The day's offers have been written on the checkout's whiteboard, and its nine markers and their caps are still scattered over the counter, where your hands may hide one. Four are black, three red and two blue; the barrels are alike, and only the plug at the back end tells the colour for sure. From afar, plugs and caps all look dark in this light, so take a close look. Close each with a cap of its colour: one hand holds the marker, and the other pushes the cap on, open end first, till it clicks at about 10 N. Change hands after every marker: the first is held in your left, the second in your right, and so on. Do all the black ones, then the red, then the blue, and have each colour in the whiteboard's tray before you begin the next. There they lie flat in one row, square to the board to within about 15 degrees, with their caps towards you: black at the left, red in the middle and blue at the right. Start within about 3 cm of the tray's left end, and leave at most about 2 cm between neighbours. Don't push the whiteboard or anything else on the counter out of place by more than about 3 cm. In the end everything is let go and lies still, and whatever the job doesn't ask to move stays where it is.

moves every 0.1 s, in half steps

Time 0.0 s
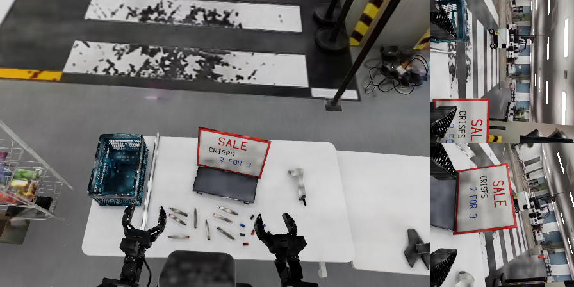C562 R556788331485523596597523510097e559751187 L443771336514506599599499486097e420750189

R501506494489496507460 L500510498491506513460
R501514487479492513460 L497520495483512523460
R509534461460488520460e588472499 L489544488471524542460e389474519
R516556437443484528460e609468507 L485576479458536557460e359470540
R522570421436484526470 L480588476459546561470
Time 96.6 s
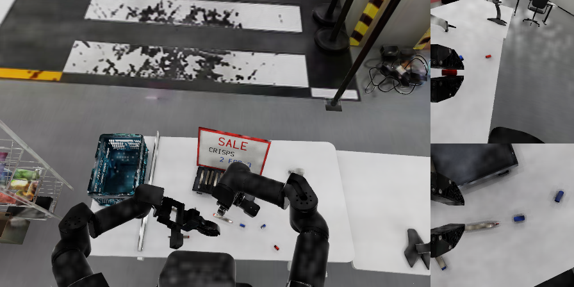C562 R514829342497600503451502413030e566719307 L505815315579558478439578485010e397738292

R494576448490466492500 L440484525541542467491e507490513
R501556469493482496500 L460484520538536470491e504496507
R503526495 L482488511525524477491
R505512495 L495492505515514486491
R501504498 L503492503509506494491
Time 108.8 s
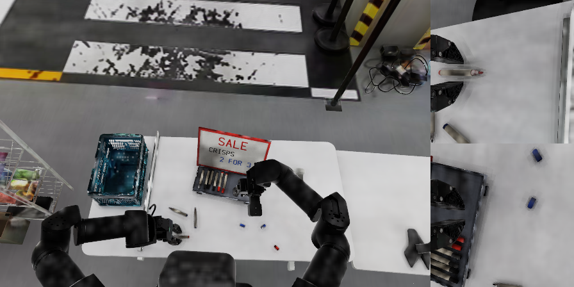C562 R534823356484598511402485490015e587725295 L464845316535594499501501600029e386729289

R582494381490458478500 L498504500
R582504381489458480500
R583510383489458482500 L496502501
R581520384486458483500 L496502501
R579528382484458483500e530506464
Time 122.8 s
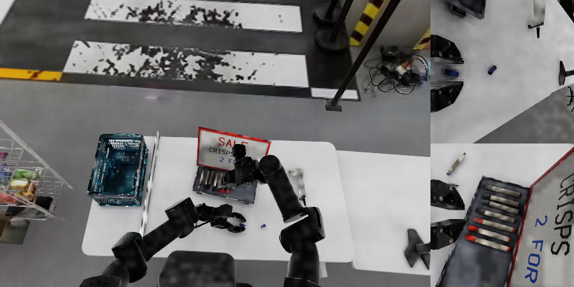C562 R512818365467594509594533506015e568740296 L537844329580560491489500401029e435761280

hold
hold
hold
hold
R500500498500500498516 L500500498498500500471
R500500498500500498516 L500500498498500500471
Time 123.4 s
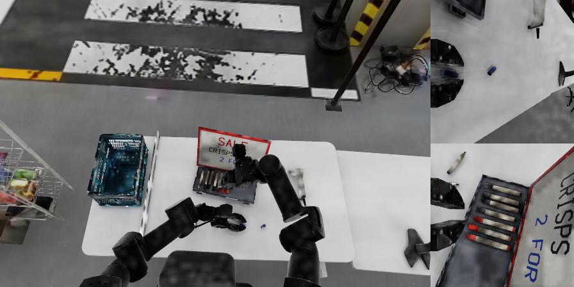C562 R512818365467594508594532506022e568740296 L537844329580560491489500401016e435761280

R498500499500500500512 L500502498500500500480
L499502496500500500491
L500488498500500500491
Re511490503 L500472498500500500491
R492486492e513494501 L486432495521506495491e419494499
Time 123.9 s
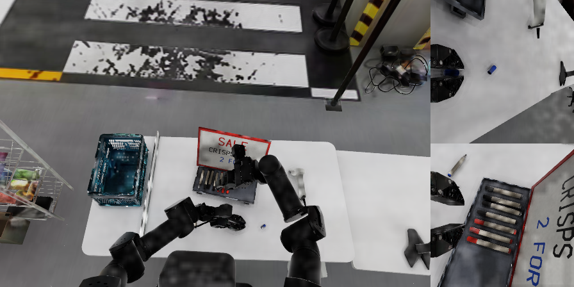C562 R512818364467594508594533506030e568740296 L536841329579561493489502401010e430761279

R488470484499498494500 L477400489541512492491e382490489
R437476445494500493500 L449420467562520493491
R400496409491500490500 L435442452574524490491
R378536386490498492500 L413480439573524497491
R385562390490498494500 L412490443574522499491
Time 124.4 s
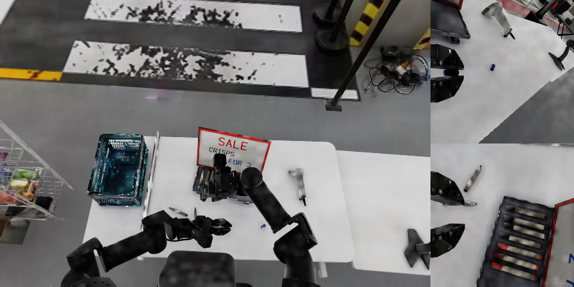C562 R496816350475597505597525504030e564748290 L520829324581557514476554419010e401757272

R414592410490498494500e462530478 L426498448568520502491
R437606433490498494500e463514492 L435506454563516505491
R477588464494500493500 L466502471542510504491
R489558482 L484502483523506503491
R500530492 L500492498512504499491
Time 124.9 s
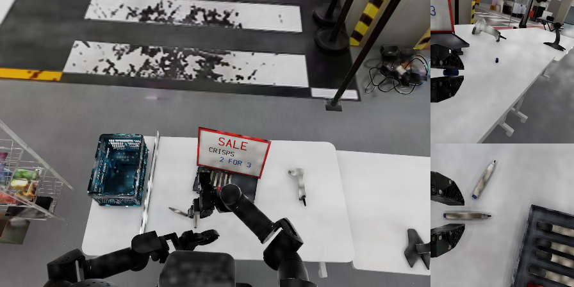C562 R483836337479598500598521504030e555753287 L506830315582549529465583457010e388752264

R500512492 Le500504490
R499504494 L502496500e500504490
R499504496 L500496502
R499502496 L500496502
R499502496 L500496502
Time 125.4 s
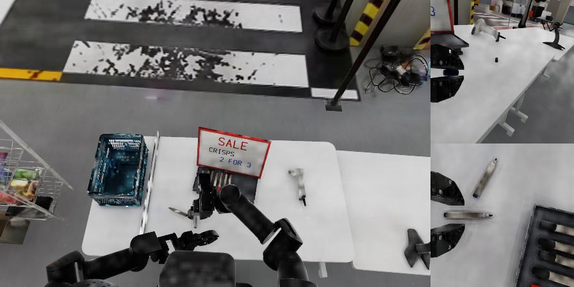C562 R483838337479598500598521504030e555753287 L506830315582549529465584458010e388753262

hold
hold
hold
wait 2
R500510500500500498492
R498520499499500496492
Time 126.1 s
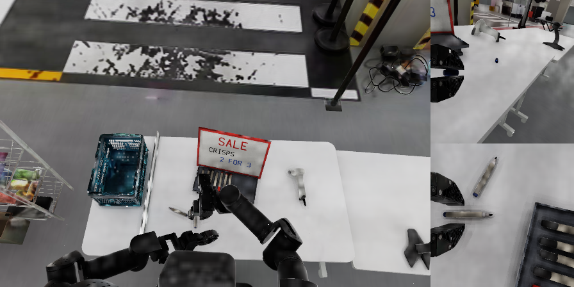C562 R483839336480598499598520503026e554753287 L506830315582549529465584458010e388753262

R493532498499498496494
R489540498
R496532499
R500522498e497490511
R500510500e502492510
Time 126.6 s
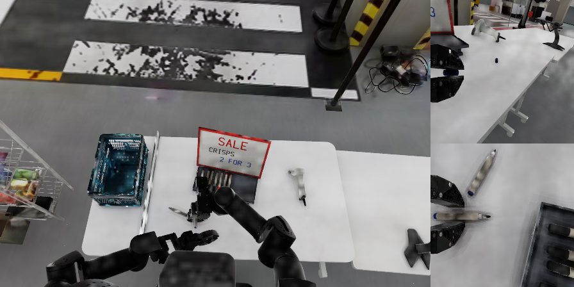C562 R481846336480598499598520504023e550752289 L506830315582549529465584458010e388753262

R504504501
R504504499
R504504499
R504504499
R504504499
R504504499
R504504499
R504504499
R504504499
R503504497
R503504497
R504504499
R504504499500500500478
R504506499500500500478
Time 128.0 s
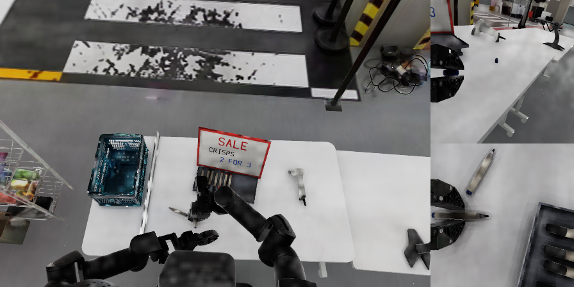C562 R481846337480598499598520504013e550751289 L506830315582549529465584458010e388753262

R501506498500500500485
R501506496498500500491
R501488496498500500491
R503472495500500498491
R522432497510478508491e573486503
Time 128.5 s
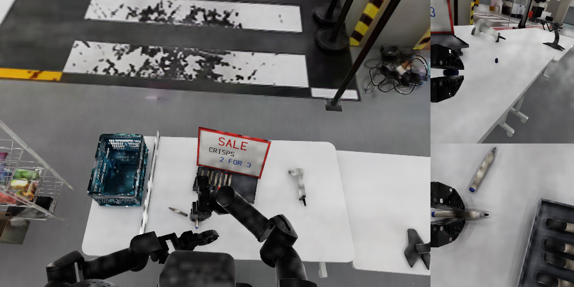C562 R483842335480598499598520507010e555750289 L506830315582549529465584458010e388752262

R538400497521454518491e612470506
R589414501535436516491
R608436495540426519491
R622458487541430515491 L498486511515504503491
R616464486542434512491 L497472523530510505491
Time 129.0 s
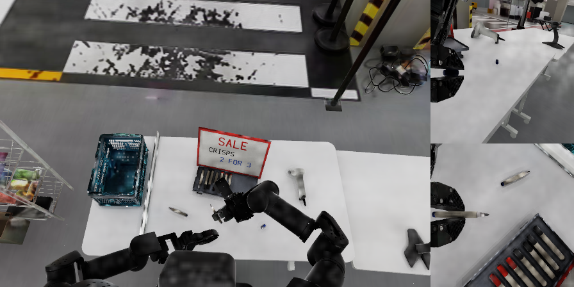C562 R509827336463592514574520565010e589739283 L506828316582548531463586465010e388752263

R606470479544434510491 L498426558556516511491
R604472477547432507491 L497386589580522518491
R571472477545438506491e585444416 L518392590581522520491
R542472479542446504491e555460429 L536422574575518519491
R501476485524468505491 L540470531542510511491
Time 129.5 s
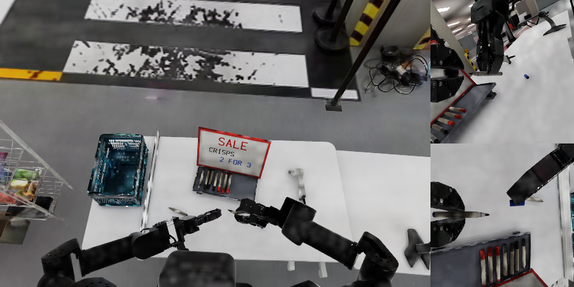C562 R528820335449582526531489595010e612725265 L508808334582537543449582526010e386748269

R487486489507488502491 L532506507513502503491
R479486499 L514518499
R488492501 L504510499
R492494502 L499504502
R494494501
R494494501
R494494501
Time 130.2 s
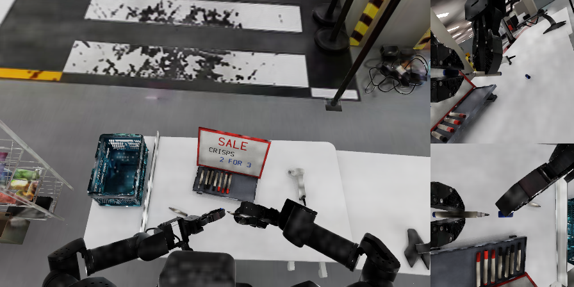C562 R527819333447581526526487596010e613725264 L512808334582535545448580531010e389750270

R496496499
R498498500
R498498500
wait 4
L504506499
L510510500
L512512497
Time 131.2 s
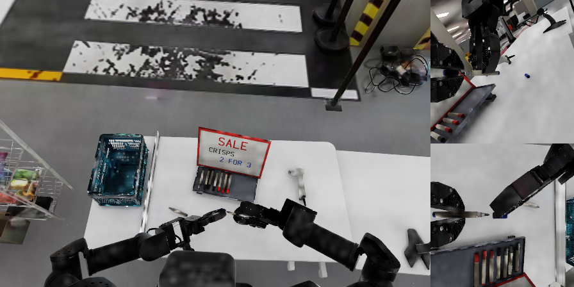C562 R526819333446580525526487596010e613725264 L514810335582536545448579532010e391751270

L512510497
L516514496
L522516497
L528520495
L532522494
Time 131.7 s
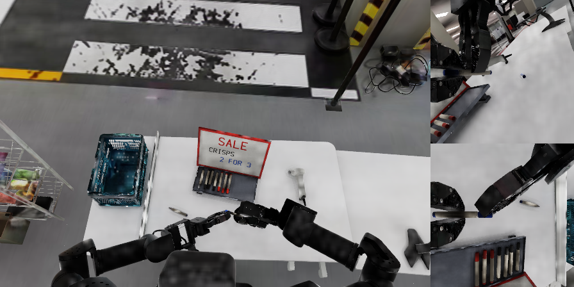C562 R527819334447581526526487596010e613725264 L519813334582535545448579532010e395754271

L528520495
R489496497 L522518490
R483492496 L514512488
R478490495 L507508488
R476488494499496504491 L505508488
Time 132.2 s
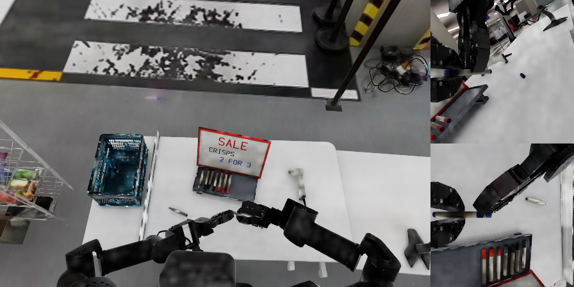C562 R530820334449582526527486595010e613724264 L522815335582535546448579532010e399756271

R476488495499496504491 L505508488
R476488495501496506491 L505506488
R474488496501496506491 L503506489
R474488496501496506491 L503506489
R474488496501496506491 L503506489
R474488496501496506491 L505506488
R474486496501496506491 L505506488
R476486495501496506491 L503506489
R474488496501496506491 L503506489
R474488496501496506491 L503506489
R474488496501496506507 L492496492499502502521
R474488496501496506500 L478486493498502500521
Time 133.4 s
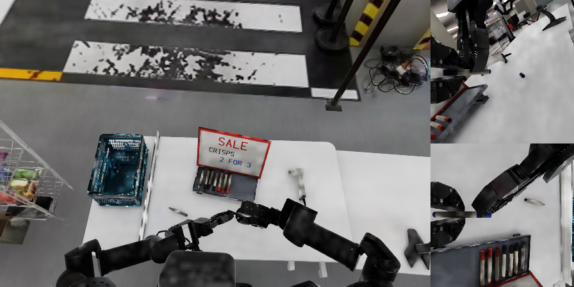C562 R527819334447581526526487596010e613724264 L520815334582536545448579532017e397755271

R481490496 L471484489498502500517
R510504500 L470482487500500500507
R510492506505492495500 L450460481511510520500
R507480513512480491500 L429440478522522538500
R503468545529458483500 L421438498531536550500
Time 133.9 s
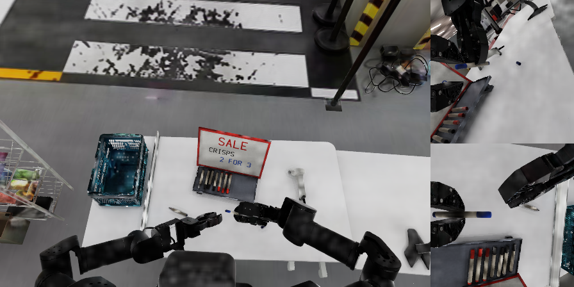C562 R527816336448581525513479597011e612724266 L506808330578548540437564545029e385744272

R500466570539440474500 L424460508533544560500
R503480588542434471500 L419484524533550560500
R505492596541434474500 L419498530529554559500
R509510599539434472500 L416516535526558557500
R513518604540434472500 L419524538523562554500
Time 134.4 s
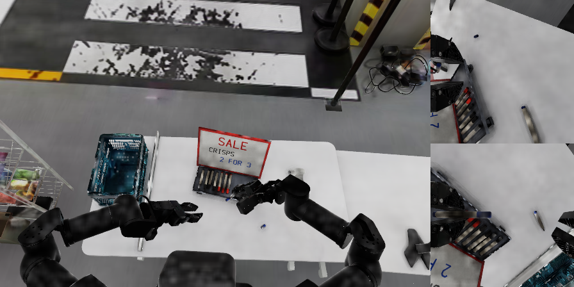C562 R526812355452584525454451574011e606723278 L487808334561575524446517583029e380726284

R512538600538432470500e423516580 L420538536517564552500e529470551
R513554598536432471500e402516588 L420546536514566548500e535474549
R510578576529442476500 L424560533509568545500
R515598554525452477500 L425574530504570544500
R515582521513476485500 L438588525499566539500
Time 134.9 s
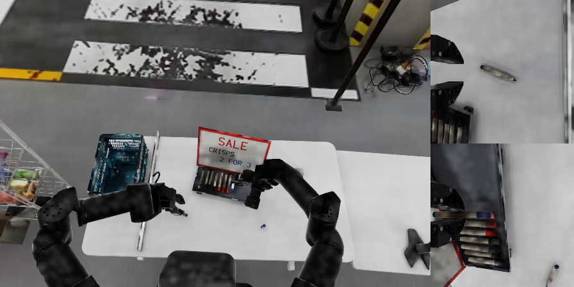C562 R526830376457586526414452516011e580728298 L467824343530595502513494599029e391719298

R511552503501496494500 L444596522496562534500
R509530502 L462578511495542522500
R505524497 L475556508497522513500
R505512497 L490528502499510506500
R503506495 L495510497e508496506
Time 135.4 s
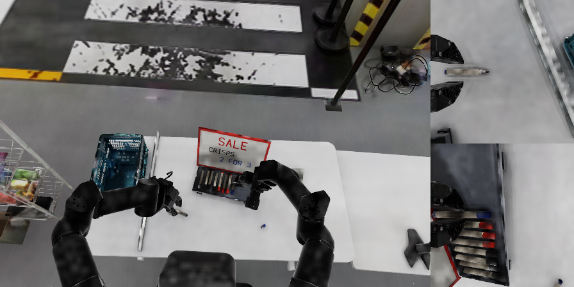C562 R527836377457587526413453515011e574730300 L461838345516598493540500592029e402722304

R503504495 Le503492505
R503504495
R503506497
R501506498
R503504497
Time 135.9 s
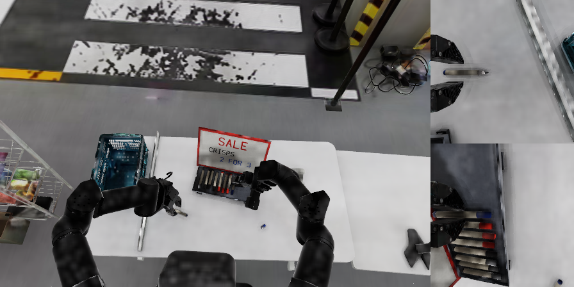C562 R527836377457587526413453515011e574730300 L461838345516599493540500591029e402721305

R503504497
R501504498
hold
hold
hold
hold
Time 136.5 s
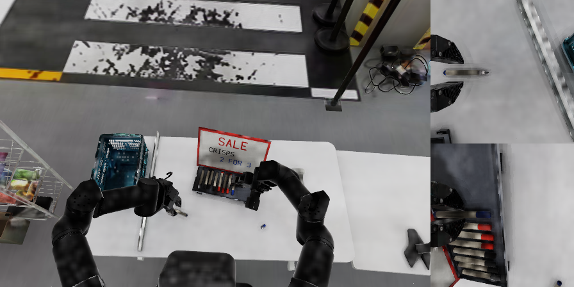C562 R528836376458587525413453515011e574730300 L461838345516599493540500592029e402721305

R500498500500500500514 L500504500
L500510500498498500500
R502482500 L502522500
R509468496500500500495 L501530498
R536434469484514502492 L500532498
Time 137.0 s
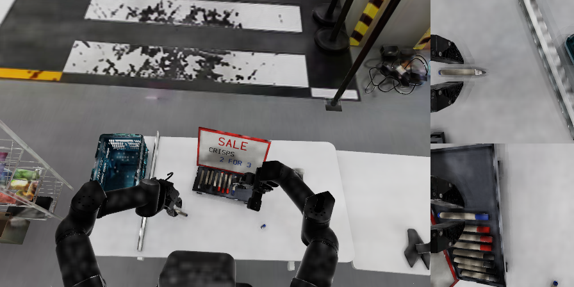C562 R530835374459588524412455516021e577729299 L461841346516598493540501592029e404723305

R556408443466528504493 L498530500e518504506
R585430418457538502500 L498522500e516498508
R593464397454540499500 L496512501
R599506381453542493500 L497506503
R597526382453542491500 L502502500
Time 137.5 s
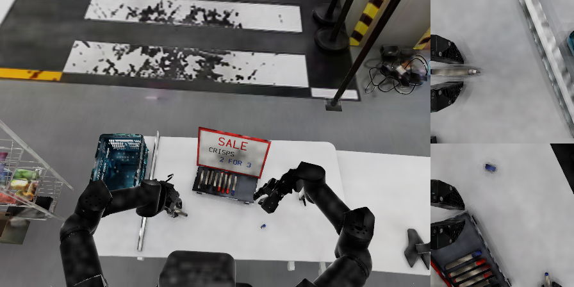C562 R554824348466594499427475564015e600724285 L461846346516599493539500592029e407724306

R581548394456540488500
R573564410459538485500
R538558444471526491500e493534487
R521548476484516494500e482534500
R500522498494508499500
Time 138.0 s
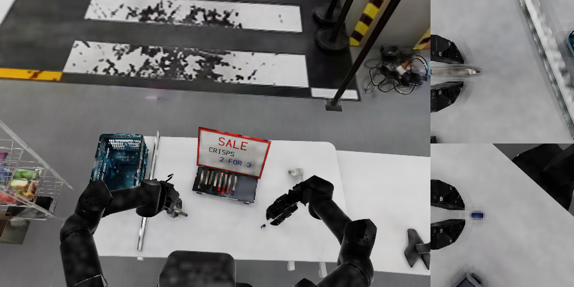C562 R567837332472594481444500583015e602728279 L461846346515599493539501592029e407724306

R499504502
R497496505
R495496505
R495496505
R497496505
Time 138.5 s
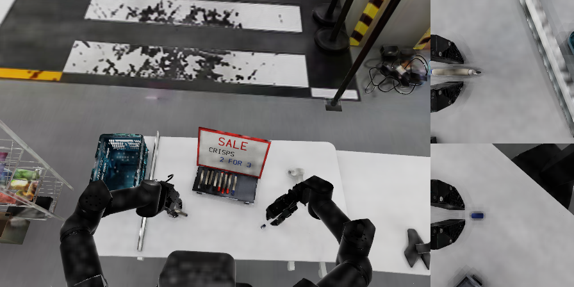C562 R567838332472594480445501583015e601729280 L461846346516599493539501592029e407724306

R499498504
hold
hold
hold
hold
R493502496502500500516
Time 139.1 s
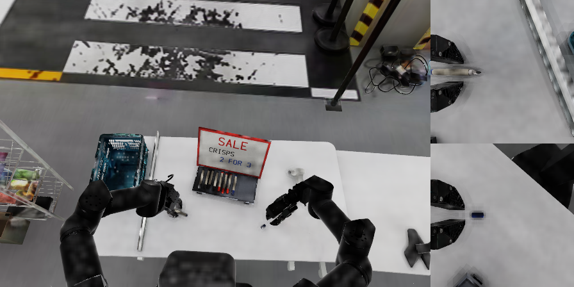C562 R566838332472594481445500583016e601729279 L461846346516599493539501592029e407724306

R486504491502500500516
R473514482500498500512
R467524473
R469532475
R476538479
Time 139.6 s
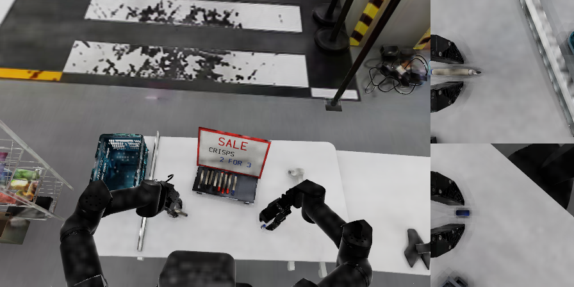C562 R560842329472594482444499583030e601731278 L461846346516599493539501592029e407724306

R488532486
R498522490
R503512495
R501506498
R503504495
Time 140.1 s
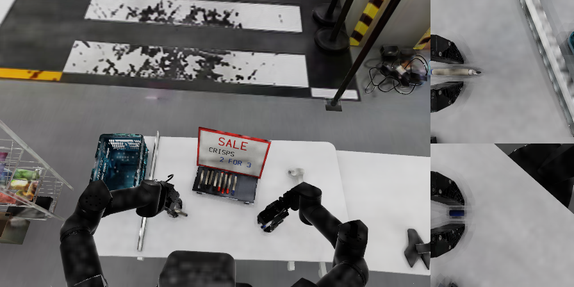C562 R559845328472594481444500583030e600732279 L461846346516599493539501592029e407724306

R501504496
R501504496
R501502496
hold
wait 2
R500502500500500500470 L498500500500500498470
